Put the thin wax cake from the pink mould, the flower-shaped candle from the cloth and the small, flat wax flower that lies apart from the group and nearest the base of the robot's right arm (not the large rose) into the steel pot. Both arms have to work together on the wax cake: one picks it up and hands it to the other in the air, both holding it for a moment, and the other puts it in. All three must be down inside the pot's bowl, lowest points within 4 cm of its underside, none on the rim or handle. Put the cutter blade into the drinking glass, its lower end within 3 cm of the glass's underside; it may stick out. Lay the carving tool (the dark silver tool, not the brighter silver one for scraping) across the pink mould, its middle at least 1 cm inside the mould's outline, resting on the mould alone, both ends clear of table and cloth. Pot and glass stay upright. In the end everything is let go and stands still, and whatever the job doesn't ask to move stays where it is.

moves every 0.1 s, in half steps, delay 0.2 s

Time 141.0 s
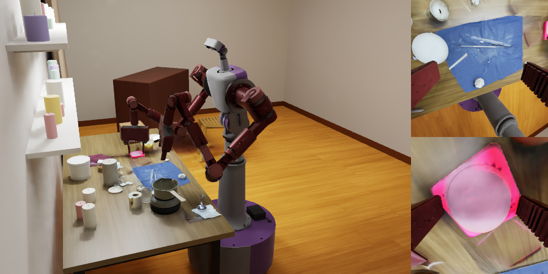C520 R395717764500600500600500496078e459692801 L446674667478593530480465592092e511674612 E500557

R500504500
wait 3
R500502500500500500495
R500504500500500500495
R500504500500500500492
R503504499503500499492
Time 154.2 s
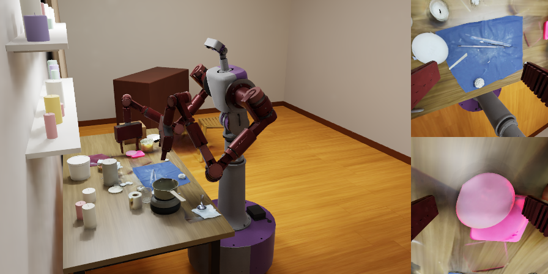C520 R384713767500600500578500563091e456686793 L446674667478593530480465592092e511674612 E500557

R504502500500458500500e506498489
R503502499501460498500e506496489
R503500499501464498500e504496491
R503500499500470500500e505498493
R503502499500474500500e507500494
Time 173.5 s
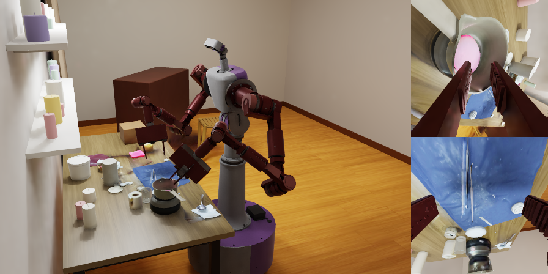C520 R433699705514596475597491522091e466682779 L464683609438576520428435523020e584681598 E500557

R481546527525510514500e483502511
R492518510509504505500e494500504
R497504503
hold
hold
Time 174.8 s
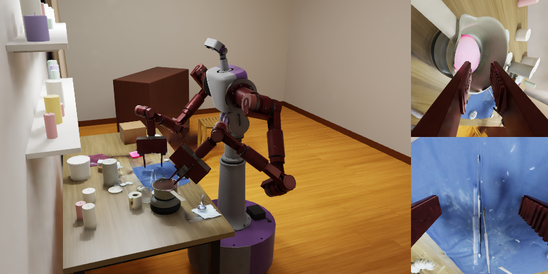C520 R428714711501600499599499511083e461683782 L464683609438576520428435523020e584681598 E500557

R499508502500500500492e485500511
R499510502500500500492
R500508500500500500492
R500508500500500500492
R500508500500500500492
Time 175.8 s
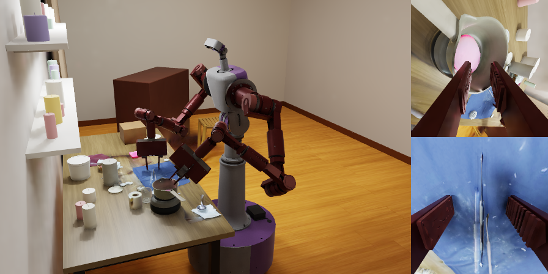C520 R428718711500600499599500511053e459684785 L464683609438576520428435523020e584681598 E500557

R499506502502500501492
R499502502500500500492
R500500500500500500492
R500500500500500500492
R500500500500500500492
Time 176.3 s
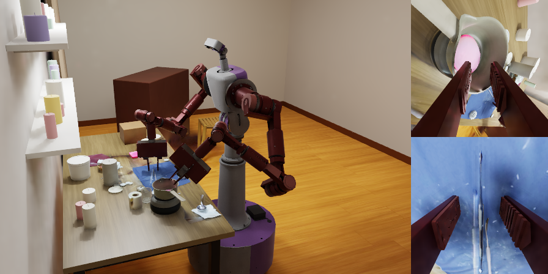C520 R428719712500600500599500511040e458685786 L464683609438576520428435523020e584681598 E500557

R500502500500500500492
R500502500500500500492
R500500500500500500492
R500500500500500500492
R500500500501500498495
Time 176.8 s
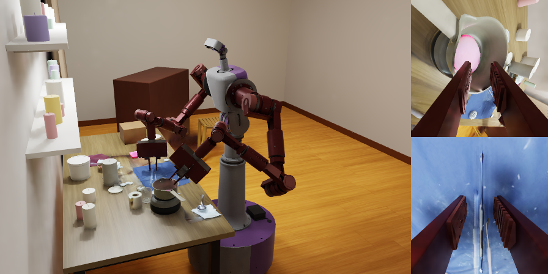C520 R428719712500600500599500511026e458685786 L464683609438576520428435523020e584681598 E500557

hold
hold
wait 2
R500500500500500500495
R500502500500500500495
R502502501500500500491
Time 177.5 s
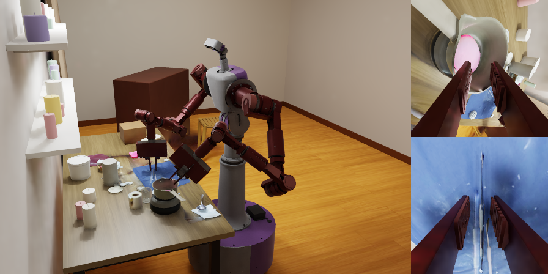C520 R428719712500600500599500511019e458684786 L464683609438576520428435523020e584681598 E500557

R500500500500500500492
R500500500500500500494
R500500500500500500495
R500502500500500500495
R500500500500500500495
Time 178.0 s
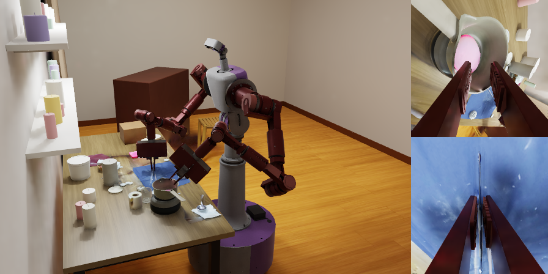C520 R428719712500600500599500511005e458684786 L464683609438576520428435523020e584681598 E500557

hold
R500500500500500500506
hold
hold
hold
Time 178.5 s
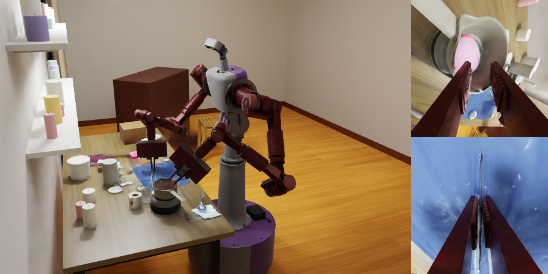C520 R428719712500600500599500511004e458684786 L464683609438576520428435523020e584681598 E500557

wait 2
R500490500
R502480501
R502476501
R500474500
R498474499
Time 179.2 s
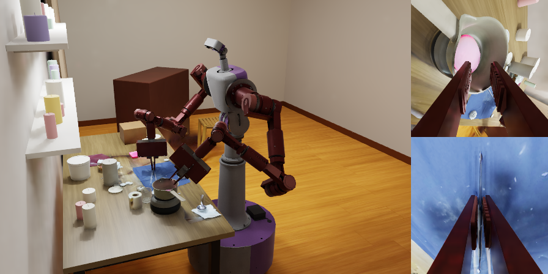C520 R428718712501600501599499511004e458684785 L464683609438576520428435523020e584681598 E500557

R501474498
R501474498
R500474500
R500472500
R500472500
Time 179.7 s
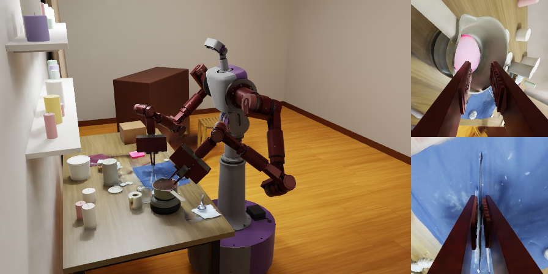C520 R428710712501600501599499511004e456681783 L464683609438576520428435523020e584681598 E500557

R500474500
R500474500
R500486500
R498496499
hold
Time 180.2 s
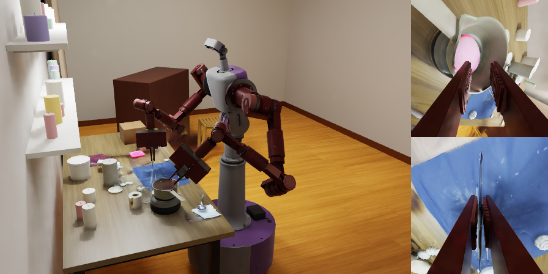C520 R428704712501600501599499511004e454679782 L464683609438576520428435523020e584681598 E500557

hold
R493504508500498500500e495502507
R470512529500492500500e479508528
R439520560500484500500e459514557
R414526591501476498500e445518584
R402528617499472497500e438518607
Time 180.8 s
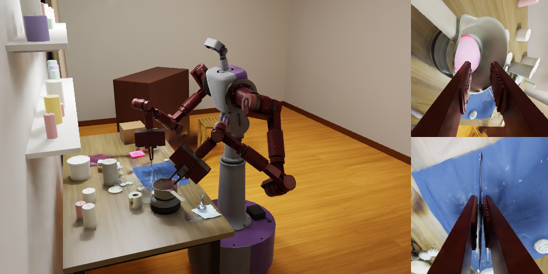C520 R424705716501600501599499516004e451679786 L465683609438576520428435522020e585681598 E500557

R399524635498470499500e438516624
R404518645499470502500e442508634
R413512649501470503500e451502633
R427508641502470501500e462496627
R444502624502474501500e475492610
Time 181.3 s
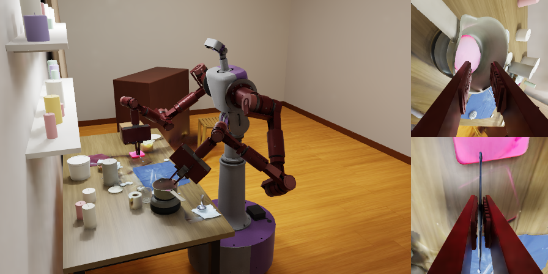C520 R397710753501600499589499546004e435682816 L465683609438576520428435522020e585681598 E500557

R461498596501482503500e484492586
R478498558499490502500e493494553
R491500522e498498521
R498500506
hold
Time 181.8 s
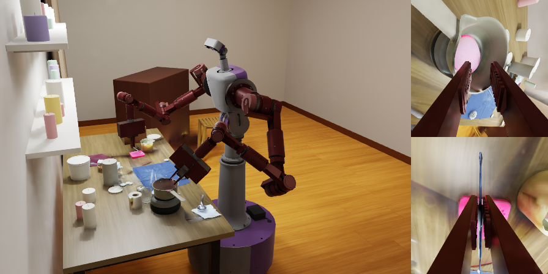C520 R388710773500600500581500558004e431681837 L464683609438576520428435523020e584681598 E500557

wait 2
R503506499
R503512499
R502512501
R502510501
R502508501
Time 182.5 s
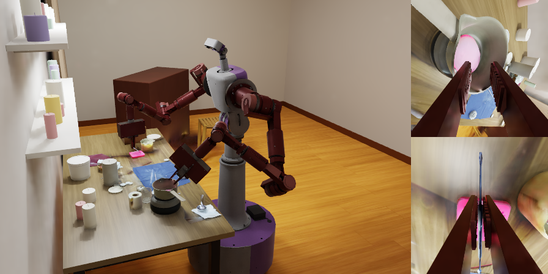C520 R388711773500600500581500559004e431682837 L464683609438576520428435523020e584681598 E500557

R502508501
R502508501e510510491
R502508501e511510489
R503508499
R500506500
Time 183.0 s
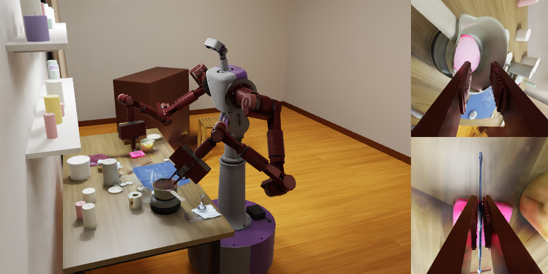C520 R389714774500600500581500559004e433683837 L464683609438576520428435523020e584681598 E500557

R500506500
R500508500
R500508500
R500508500
R500508500
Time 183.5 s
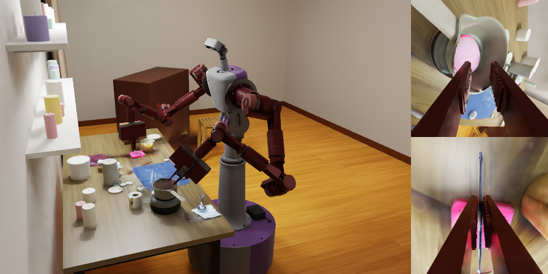C520 R389715773500600500581500559004e434684837 L464683609438576520428435523020e584681598 E500557

R502508501e510508491
R500506500e508508490
hold
hold
hold
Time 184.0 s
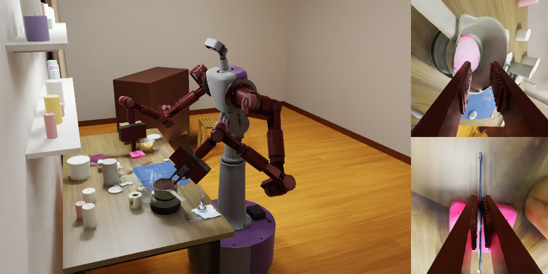C520 R389717773500600500580501559004e436685836 L464683609438576520428435523020e584681598 E500557

hold
R502502501500500500517
R500502500500500500517
R500500500500500500507
hold
hold
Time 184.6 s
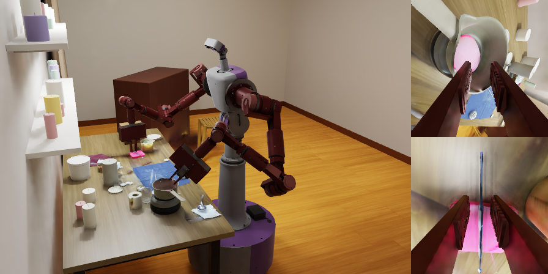C520 R389717773500600499581501559021e435685837 L464683609438576520428435523020e584681598 E500557

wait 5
R497470497492500503500e492492510
R492400493474500512500e479478533
R496352499463498518500e472470551
R502376505470498516500e477472545
R502446505488498508500e490488520
R499490502
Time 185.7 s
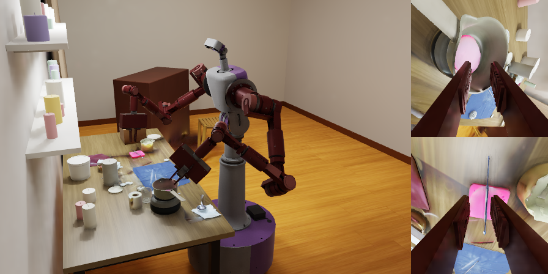C520 R388693772490597479579521557021e432682843 L464683609438576520428435523020e584681598 E500557

hold
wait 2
L494498511503504499500e485504499
L478488536508518497500e445508494
L461474564510532495500e399508489
L455456579510538495500e376500487
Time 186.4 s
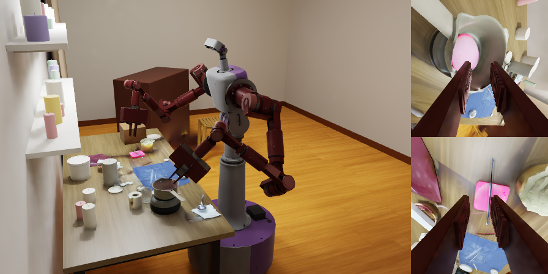C520 R388691773489597478579522558021e431680845 L464682610439576523428435524020e581681597 E500557

L463448574508538497500e383490487
L475458548504528500500e420488491
L488480519502512501500e467494498
L499496504
hold
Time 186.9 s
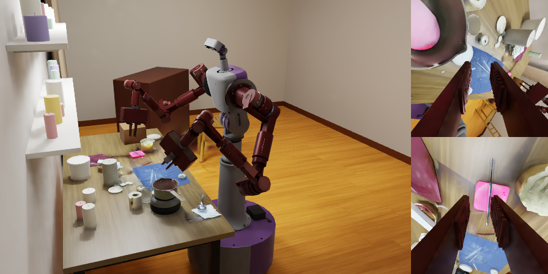C520 R388691773489597478579522558021e431680845 L455672627451575544436434539020e557680595 E500557

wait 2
L495506509500502500500e494502504
L482518532498512499500e477506510
L469534565496528500500e451510522
L456546601493540502500e430514533
L448554632490550503500e408512546
